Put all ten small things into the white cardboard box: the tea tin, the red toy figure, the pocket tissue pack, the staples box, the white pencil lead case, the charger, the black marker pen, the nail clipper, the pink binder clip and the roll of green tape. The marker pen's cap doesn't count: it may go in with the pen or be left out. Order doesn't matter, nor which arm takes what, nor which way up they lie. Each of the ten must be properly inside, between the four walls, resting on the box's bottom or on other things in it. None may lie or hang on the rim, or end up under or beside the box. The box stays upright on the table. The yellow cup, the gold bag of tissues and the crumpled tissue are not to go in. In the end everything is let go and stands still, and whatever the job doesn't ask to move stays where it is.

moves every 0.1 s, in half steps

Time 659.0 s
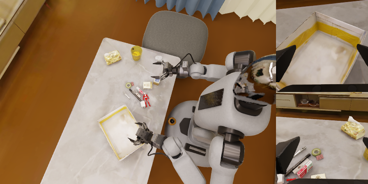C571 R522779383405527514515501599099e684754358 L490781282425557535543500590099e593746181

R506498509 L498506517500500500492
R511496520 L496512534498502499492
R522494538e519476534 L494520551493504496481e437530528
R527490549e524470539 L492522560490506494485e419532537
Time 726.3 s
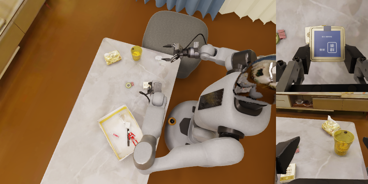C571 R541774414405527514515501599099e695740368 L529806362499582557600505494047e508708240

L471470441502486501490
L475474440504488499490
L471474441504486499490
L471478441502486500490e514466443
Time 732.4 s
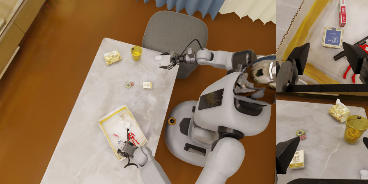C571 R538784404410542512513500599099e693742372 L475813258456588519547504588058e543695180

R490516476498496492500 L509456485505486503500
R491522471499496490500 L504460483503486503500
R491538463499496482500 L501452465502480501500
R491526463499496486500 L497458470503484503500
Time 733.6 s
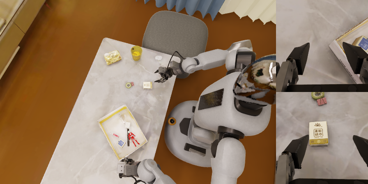C571 R531812382435576503505500600073e668746404 L476790227451587499499501600058e570694167

R492540477500494485500 L501480471500488502500
R492534484499494488500e440486550 L499486482
R490540484500496485500e427484556 L502488485500498500500
R487540489502496485500 L501488479
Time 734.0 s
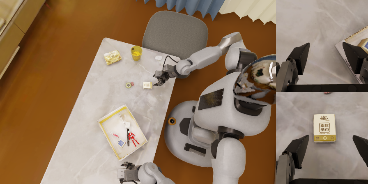C571 R529820378443582501502500600072e655744414 L477788222451587497495501600058e575695165

R493524489500496492500 L496488491
R493518498501498496500 L497494495
R493522498500500494500e466490521 L496494501
R491522496e461488524 L498496500
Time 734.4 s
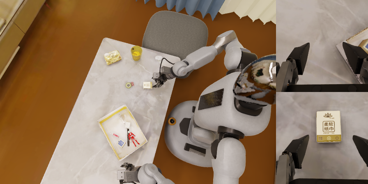C571 R528824377446584500501500600072e648744417 L477787221451587496495501600058e576695165

R492518500501498496500 L498496500
R497518497 L498496500
R495516497499498496500 L498496500
R495516495e468486519
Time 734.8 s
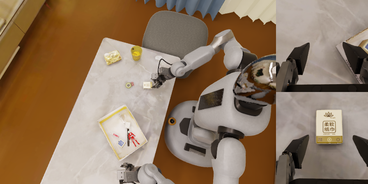C571 R527827377449586500500500600072e645744419 L476787221450587497495501600058e576695165

R493514498499500496500e463480526
R499510502
hold
hold
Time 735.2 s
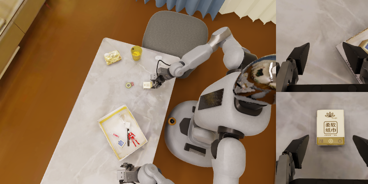C571 R526828376450587499500501600072e640742422 L476786221450587497495501600058e576695165

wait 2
R492514500
R484526500
R489520499e473494509
R491518498e471486516
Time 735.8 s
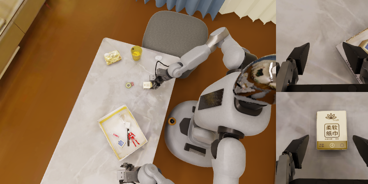C571 R524832376450586499500501600072e637742422 L476786221450587497495501600058e576695165

R490520502
R492522500
R491516496
R491514498e472488511
